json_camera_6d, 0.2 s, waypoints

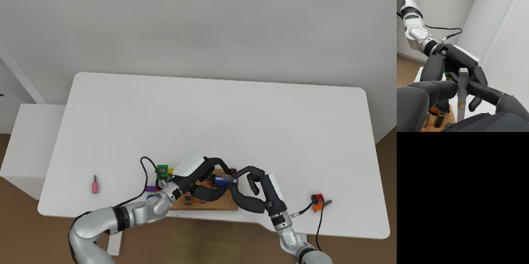R 101 136 980, -96 -27 10, 28 -96 4, 11, tips -11 98 187, -10 125 189, -17 98 120, -37 101 116, -58 103 121. L 81 138 1029, 88 19 43, 16 -98 10, 32, tips -6 79 199, -5 127 203, 5 92 124, 26 97 121, 46 101 126. Camera 1193, 0 -45 -89
{"right": {"position": [0.101, 0.136, 0.980], "rotation": [-0.081, -0.064, -0.995, 0.278, -0.960, 0.039], "gripper": 0.011, "thumb": [-0.011, 0.098, 0.187], "index": [-0.010, 0.125, 0.189], "middle": [-0.017, 0.098, 0.120], "ring": [-0.037, 0.101, 0.116], "little": [-0.058, 0.103, 0.121]}, "left": {"position": [0.081, 0.138, 1.029], "rotation": [-0.440, 0.020, 0.898, 0.161, -0.982, 0.100], "gripper": 0.032, "thumb": [-0.006, 0.079, 0.199], "index": [-0.005, 0.127, 0.203], "middle": [0.005, 0.092, 0.124], "ring": [0.026, 0.097, 0.121], "little": [0.046, 0.101, 0.126]}}

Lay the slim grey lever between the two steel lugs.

{"right": {"position": [0.101, 0.136, 0.980], "rotation": [-0.081, -0.064, -0.995, 0.279, -0.959, 0.039], "gripper": 0.000, "thumb": [-0.011, 0.098, 0.187], "index": [-0.010, 0.125, 0.189], "middle": [-0.017, 0.098, 0.120], "ring": [-0.037, 0.101, 0.116], "little": [-0.058, 0.103, 0.121]}, "left": {"position": [0.085, 0.137, 1.032], "rotation": [-0.444, 0.019, 0.896, 0.155, -0.983, 0.098], "gripper": 0.031, "thumb": [-0.006, 0.079, 0.199], "index": [-0.005, 0.127, 0.203], "middle": [0.005, 0.092, 0.124], "ring": [0.026, 0.097, 0.121], "little": [0.046, 0.101, 0.126]}}
